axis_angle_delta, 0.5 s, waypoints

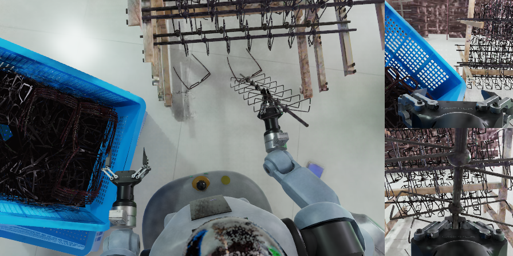R 433 -327 385, 96 -14 -22, -16 -98 -6, 9. L 302 205 558, 95 -16 -27, -17 -99 0, 104. Camera 171 21 1525, 15 -3 -99, -21 -98 0

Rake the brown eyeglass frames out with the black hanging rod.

right position: -6.6 0.3 0.1; rotation: 0.37 0.90 0.21 0.9; gripper: 0.0
